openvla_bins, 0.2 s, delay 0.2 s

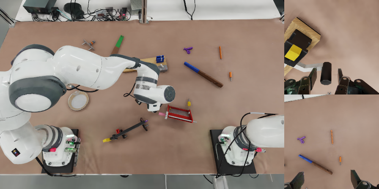R 572 -437 609, 7 30 95, 99 11 -10, 85. L -18 5 926, -39 1 92, -60 75 -26, 42. Camera 934, -1 -35 -94

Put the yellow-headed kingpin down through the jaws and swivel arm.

128 128 128 128 128 128 255 135 128 112 128 128 128 128
